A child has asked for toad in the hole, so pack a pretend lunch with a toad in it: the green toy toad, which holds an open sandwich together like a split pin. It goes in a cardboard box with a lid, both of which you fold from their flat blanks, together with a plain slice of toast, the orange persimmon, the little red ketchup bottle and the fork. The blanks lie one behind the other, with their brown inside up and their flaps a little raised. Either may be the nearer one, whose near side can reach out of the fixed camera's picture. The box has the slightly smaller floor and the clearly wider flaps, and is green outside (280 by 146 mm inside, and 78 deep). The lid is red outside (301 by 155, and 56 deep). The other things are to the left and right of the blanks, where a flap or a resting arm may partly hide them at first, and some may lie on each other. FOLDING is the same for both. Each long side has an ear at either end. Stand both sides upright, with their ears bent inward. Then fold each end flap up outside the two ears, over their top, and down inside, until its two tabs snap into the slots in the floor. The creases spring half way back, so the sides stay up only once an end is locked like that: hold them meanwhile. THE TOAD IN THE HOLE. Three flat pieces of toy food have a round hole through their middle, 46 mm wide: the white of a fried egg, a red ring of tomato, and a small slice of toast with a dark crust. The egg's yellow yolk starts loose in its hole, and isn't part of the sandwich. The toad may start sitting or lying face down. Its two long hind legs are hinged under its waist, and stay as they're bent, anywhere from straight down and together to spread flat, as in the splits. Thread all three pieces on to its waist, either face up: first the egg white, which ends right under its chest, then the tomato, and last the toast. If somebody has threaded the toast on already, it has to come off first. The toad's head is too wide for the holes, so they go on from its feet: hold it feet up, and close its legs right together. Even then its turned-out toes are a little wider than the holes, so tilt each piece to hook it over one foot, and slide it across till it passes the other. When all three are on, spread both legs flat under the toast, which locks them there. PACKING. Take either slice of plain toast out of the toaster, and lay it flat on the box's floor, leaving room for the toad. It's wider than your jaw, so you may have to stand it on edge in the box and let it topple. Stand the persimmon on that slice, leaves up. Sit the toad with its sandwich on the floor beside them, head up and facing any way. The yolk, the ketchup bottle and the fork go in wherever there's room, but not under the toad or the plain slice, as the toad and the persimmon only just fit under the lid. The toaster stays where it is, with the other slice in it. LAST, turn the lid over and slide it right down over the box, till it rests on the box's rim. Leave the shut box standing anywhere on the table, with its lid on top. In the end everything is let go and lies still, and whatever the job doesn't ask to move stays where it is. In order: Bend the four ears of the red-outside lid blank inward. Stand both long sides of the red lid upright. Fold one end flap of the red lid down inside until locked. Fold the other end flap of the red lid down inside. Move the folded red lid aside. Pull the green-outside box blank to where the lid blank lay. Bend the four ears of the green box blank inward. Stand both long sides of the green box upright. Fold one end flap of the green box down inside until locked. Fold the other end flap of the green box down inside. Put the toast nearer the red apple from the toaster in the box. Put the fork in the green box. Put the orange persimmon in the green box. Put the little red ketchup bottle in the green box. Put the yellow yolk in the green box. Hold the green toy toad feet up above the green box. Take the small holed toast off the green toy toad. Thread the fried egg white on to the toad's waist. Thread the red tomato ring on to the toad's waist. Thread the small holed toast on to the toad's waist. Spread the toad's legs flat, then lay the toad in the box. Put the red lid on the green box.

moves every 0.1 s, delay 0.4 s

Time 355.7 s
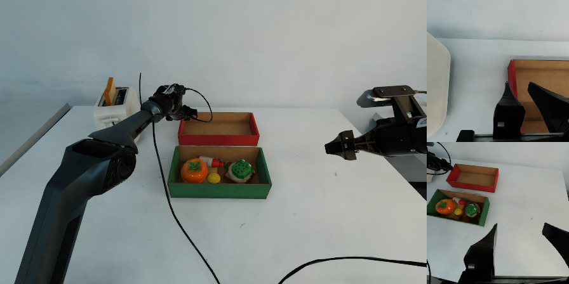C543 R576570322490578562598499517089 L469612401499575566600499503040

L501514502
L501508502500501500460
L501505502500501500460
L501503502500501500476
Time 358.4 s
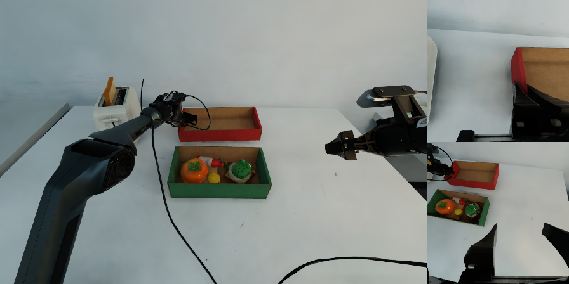C543 R576570322490578562598499517089 L470616401504576565600494501008

L499494502
L499494502
L500495501
L500496501
L500497501
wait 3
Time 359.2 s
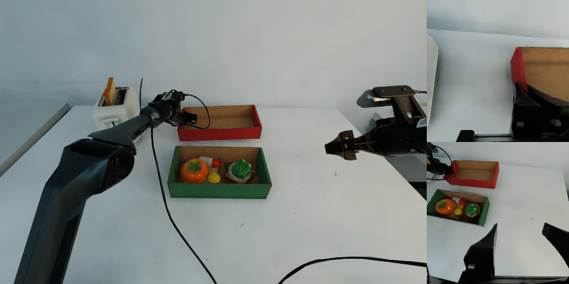C543 R576570322490578562598499517089 L470615401504575566600493502008

hold
L500476500502500497492
L501452499503500495492
L501433499504500493492
L501424498505501493492
R513503515509511500500 L500454487499510497492
R527505530517523501500 L500488476493518502492
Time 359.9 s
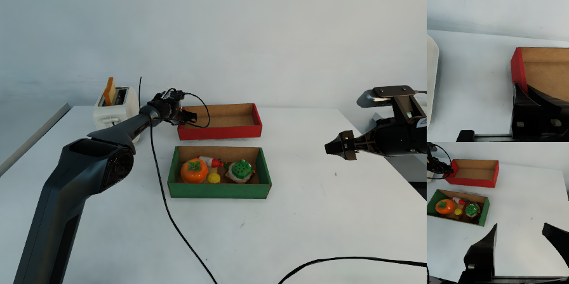C543 R576570322490578562598499517089 L470610401506575566600491502008

R523500540528525506500 L501510468491526505492
R512491544536521510500 L504519464490529505492
R482487535537507518505 L507514463493530503492
R458485526536495524505 L508506462496531500492
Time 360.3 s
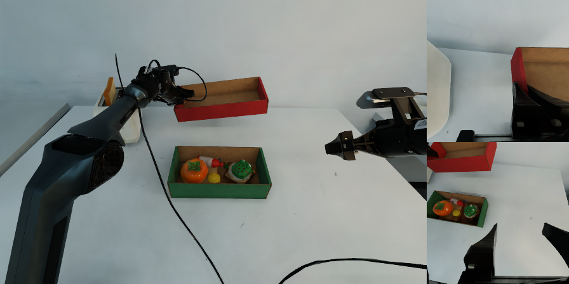C543 R580572325497575566600498507089 L470588399515571568599485494008

R447488512528487524505 L510498462501530497492
R453491501517486521500 L508498474501521497492
R445496491511480524500 L509496474503520497492
R434504477505473526500 L509493471506521495492
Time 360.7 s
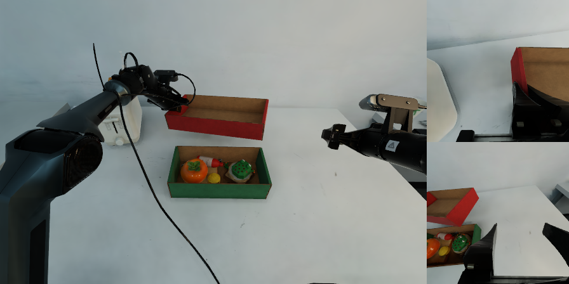C543 R579572336499546589599514493093 L470592388533577554592487464008

R423508465501468529500 L511489465509526494492
R424512453495466529500 L509483466513525492492
R428513445490466528500 L509479468516524491492
R436514437485466526500 L507475471519520491492
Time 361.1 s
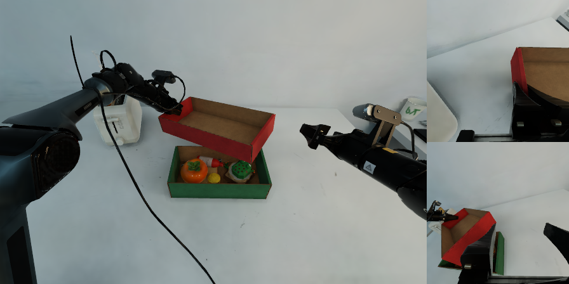C543 R563572334473528592591538515095 L472589379548573548580486442008

R442515432481466525500 L506473473522518490492
R451514427477467523505 L503471475524515491492
R458513423475468521505 L501470477525512491492
R466508449482478513500 L501480484517508493492
